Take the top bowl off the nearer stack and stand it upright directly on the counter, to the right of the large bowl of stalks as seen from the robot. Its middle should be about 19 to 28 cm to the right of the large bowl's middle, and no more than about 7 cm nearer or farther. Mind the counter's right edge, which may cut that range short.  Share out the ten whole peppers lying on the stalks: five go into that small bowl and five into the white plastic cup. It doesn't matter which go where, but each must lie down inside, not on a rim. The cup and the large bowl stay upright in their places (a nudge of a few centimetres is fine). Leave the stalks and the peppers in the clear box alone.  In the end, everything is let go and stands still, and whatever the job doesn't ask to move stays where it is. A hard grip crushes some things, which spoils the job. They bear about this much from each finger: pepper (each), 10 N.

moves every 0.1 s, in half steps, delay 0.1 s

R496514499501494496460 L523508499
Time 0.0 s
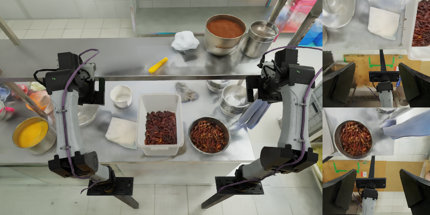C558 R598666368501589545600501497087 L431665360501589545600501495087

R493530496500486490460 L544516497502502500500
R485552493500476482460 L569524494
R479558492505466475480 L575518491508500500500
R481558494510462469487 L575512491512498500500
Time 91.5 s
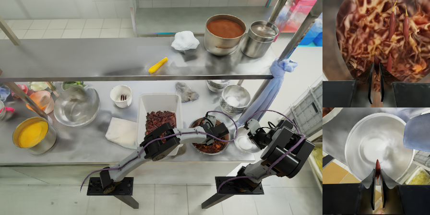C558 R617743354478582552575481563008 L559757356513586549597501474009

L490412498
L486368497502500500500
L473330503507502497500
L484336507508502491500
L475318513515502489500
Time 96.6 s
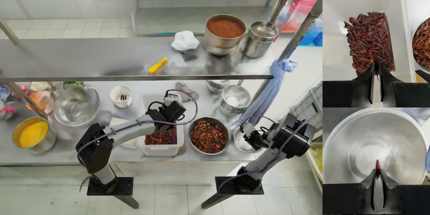C558 R619759359478581554572476565010 L504713364510575566598505480009

R480500479497496504505 L425476515512504490500
R479480471495496505500 L425478515512504492500
R481450465497496505500 L436478513512504492500
R485424464 L446478513512506492500
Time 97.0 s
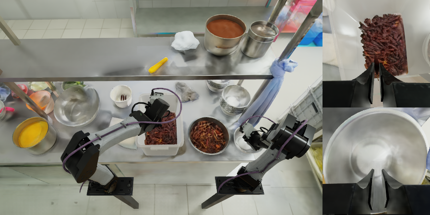C558 R618756358479581555572475565014 L489713367508573568599505483009

R484422458495498505500 L453480511510506492500
R456432466491506512500 L445482511510506492500
R431440478489514516500 L436482513512504492500
R442462486489514514500 L457482509512506492500
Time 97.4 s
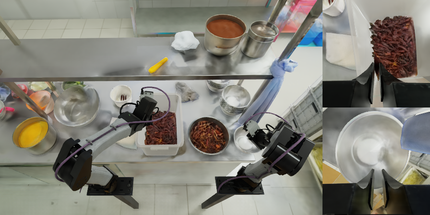C558 R617743356482580557573473562014 L478713369507572569599504486009

R433482490485524515500 L458484514511508494500
R426500491480534518500 L453486519512508492500
R413500498480540518509 L435494527511506494500
R416496503482546517509 L430496532513504495500
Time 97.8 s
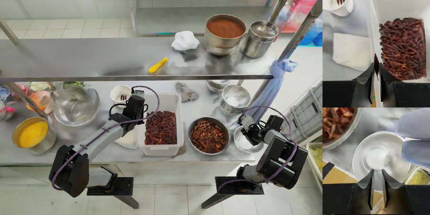C558 R605738358481581555579480558018 L467714371505571570599504489009

R427498507483554515506 L443500539513508495500
R432500512485558511500 L450502545516510493500
R436504521488560510500 L456510554513510495500
R442502535492562509500 L459522559511512496500
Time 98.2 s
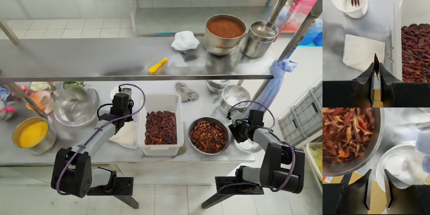C558 R591738360485586550589491544023 L455716377503570571600503493009

R447506546494564507500 L467530563511512496500
R451506557496564507500 L472528568513512497500
R458506557499558506500 L478524575515510497500
R462504553501554504500 L481522580515510497500
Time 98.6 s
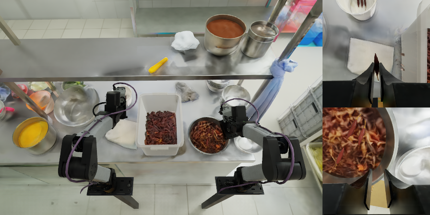C558 R581741365492589546598497522023 L447726384503572569600502493009

R470504547504546503500 L481512590515508495500
R475502542504538503500 L481500602519506496500
R482502535504532501500 L482494609519506496500
R483502533504526501500 L482496605517506497500
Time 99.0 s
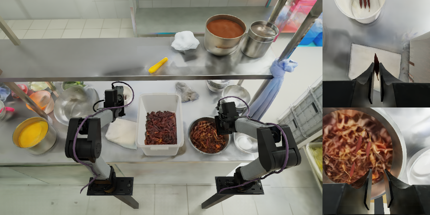C558 R576742370498589545600500504023 L442734395503574568600501494009

R486502530502522500500 L483498603515504499500
R486502526502518498500 L481498600511502498500
R489502524502516498500 L483496603509502498500
R488504520500514498500 L481496600506500499500
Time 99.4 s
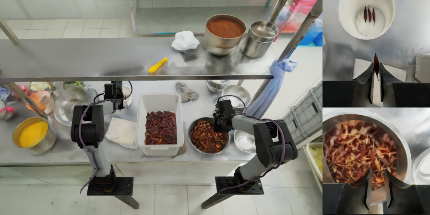C558 R574742372500589545600501496023 L438738410502573569600501496009

R490504518500514498500 L484500587502500498500
R495504515500510498500 L491504553
R498504510501508496500 L492506539494502499500
R500504508499506496500 L491504535494500499500
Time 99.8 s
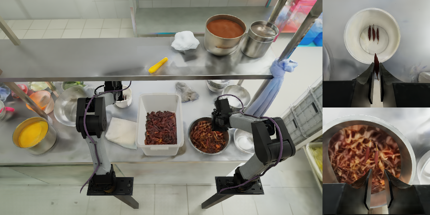C558 R572743374501589545600503492023 L436740422501572569600501497009

R500504510499506496500 L492502539
R500504510499504496500 L492502531496500499500
R501504506499504496500 L493504523
R501504504499502494500 L492502521
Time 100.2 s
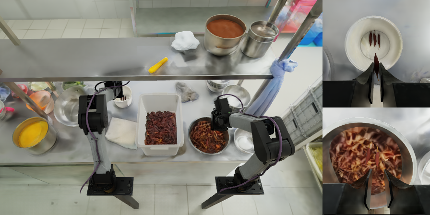C558 R572743374501589545599503490023 L435740428501573568600501498009

R501504504499502494500 L492500519496500499500
R501504504499502494500 L492500517
R504504503 L492500519498498500500
R504502503 L493500515
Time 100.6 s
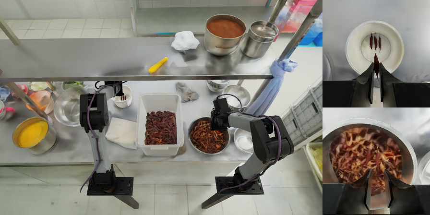C558 R572743375503589545599501490023 L435741431501574567600501498009

L494500511
L496498507
L497496505
L497494505
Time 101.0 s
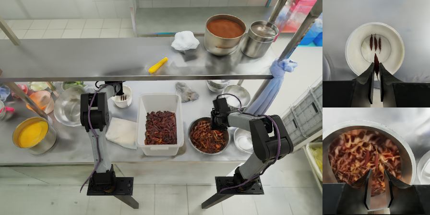C558 R572743375504589545599500489023 L435742431501575566600501498009

L495494505
L497494505
L497494505
L497498504
hold
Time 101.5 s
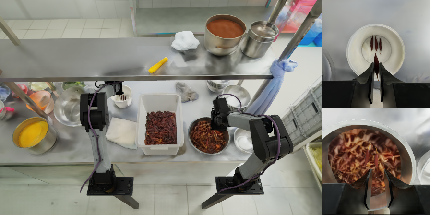C558 R572743375505589544599500489023 L434741432500574567600501498009

hold
hold
hold
hold
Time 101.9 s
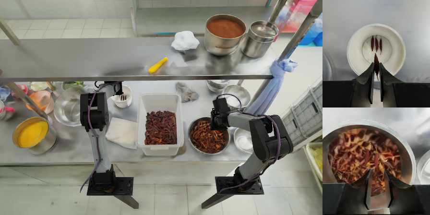C558 R572743375505589544599500489023 L434741432500575567600501499009

R496520507502500502500 L501508504492500498500
R495540515504500503500 L502516511486500499500
R493548513 L505532517474500499500
R494542509507500504500 L505546513462500498500
R495532505507500504500 L509564508457500499500
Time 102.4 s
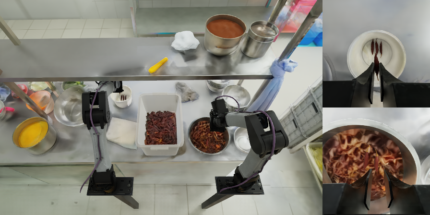C558 R572750376505590543599500489023 L433743439500578562600501498009

R497530504507500504500 L511578494455500499500
R497530493505500503500 L512590480462502498500
R497532483504500503500 L509594477469500500500
R497524485 L508582479480500500500
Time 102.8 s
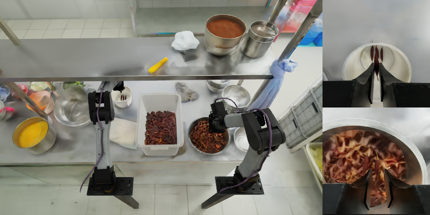C558 R572754375505590543599500489023 L433754442501587550600500498009

R497514493 L508566489488500500500
R498506500 L507536495494500501500
R500506498 L506514499
R501506496 L506500499500500502506
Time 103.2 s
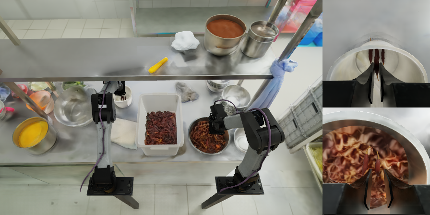C558 R571755374504590543599500489023 L433762441501589545600499499009

R501506496 L506498499500500502506
R501506496 L507500497
R501504494 L507500497
R501504496 L507500497
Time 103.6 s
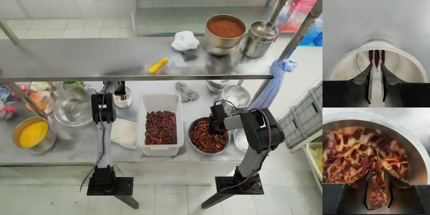C558 R571755374504589545599501489023 L433762441501589545600500499014

R501502496 L507500497
R501502496 L505480495504500499500
R501502496 L503458495511500498500
R501502496498500500485 L501424496520500500500
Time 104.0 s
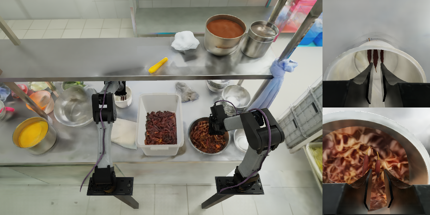C558 R571755374504589545599501489023 L434765438501591542600500499014

R499500496498500500485 L499374516537500499500
R499500494498500500490 L497338536551500500500
R501502494 L496358548547500500500
R501502494 L501378527543500501500
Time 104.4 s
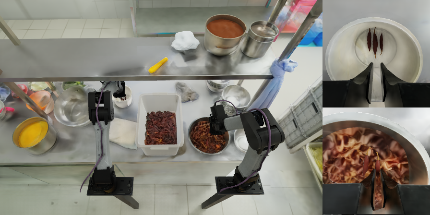C558 R571755375504589546599501489008 L434752435500586551600500499014

R501502494 L503400496537502499500
R501502494 L504422480527502499500
R502472492 L508418479529504498500
R502442488 L511416478533504499500
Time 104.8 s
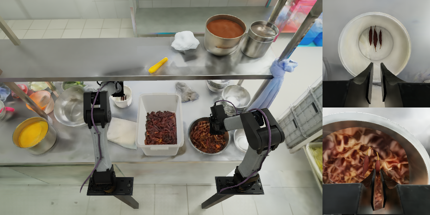C558 R571755374504589546599501489008 L435747430500582557600501499014

R502412490 L516424454529504500500
R500420500 L513430478527504499500
R507416504506492499500 L514432482527506499500
R518416493507486497500 L514434474527506497500
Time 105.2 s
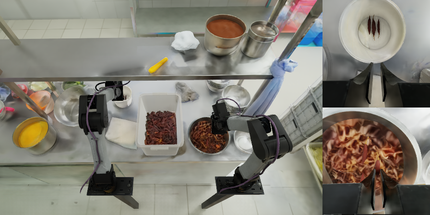C558 R572746371504590544599500489008 L436742421501579561600501498014

R527404487507480495500 L517440448523506499500
R523418497509480496500 L515440468523506499500
R535450487507474495500 L518432473525506499500
R545478479508466493500 L521434466525506499500
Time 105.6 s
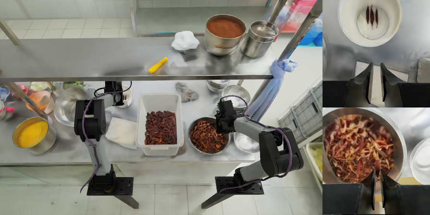C558 R576736367503589545600499496008 L438739411501578563600501497014

R555488471510458492500 L526434446523506499500
R556492467512452490500 L528428445523508499500
R555490479516448491500 L529424449525506497509
R556490485520448492500 L531426447523506497509
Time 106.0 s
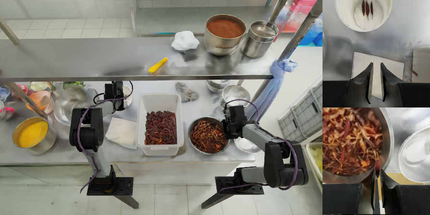C558 R586738358499590544599496510008 L442733398503575566600501494017

R562492497522446490500 L533428448521506498506
R564494505522444490500 L533428448519506498500
R570494517525442489500 L534432444515504499500
R573494523527442489500 L536440436511504498500
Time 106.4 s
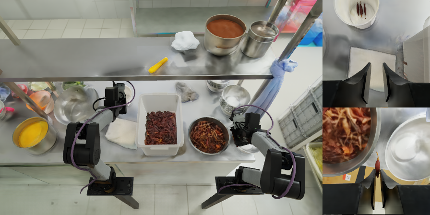C558 R597741352493589545596494526008 L448723390507569572599501490023

R566496528525444489500 L541450433506502499500
R557498528523446488500 L545458432502502498500
R546492534525452489500 L552466435500502500500
R545484540525460489500 L556472438
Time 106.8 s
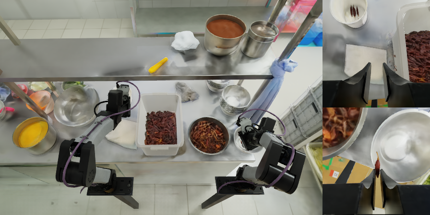C558 R606744349486588545590493542008 L457715381511567574599501485023

R544480544525466489500 L553478442498498502500
R544476546525470489500 L556482448498498502500
R540476543523474488500 L558482457
R537478540520478490500 L560476466500496500500
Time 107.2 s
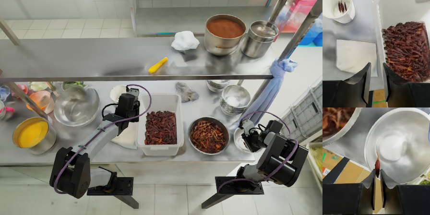C558 R610745349482586547585490551008 L469714372513570571598502480023

R535478538520480490500 L566470479502494498500
R535478536518482492500 L570468490505494497500
R535478536518482492500 L571478494502494498500
R532478535516484491500 L571488492500494500500
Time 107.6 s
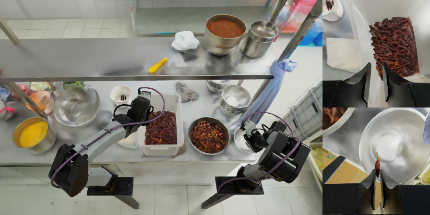C558 R613745350480586548582488555008 L483712367515570569597502477023

R524480532516486493500 L571486494500494500500
R520480531516488493500 L572484497500494498500
R518480530513490495500 L574484497500494498500
R518478530513492495500 L574486497500496498500
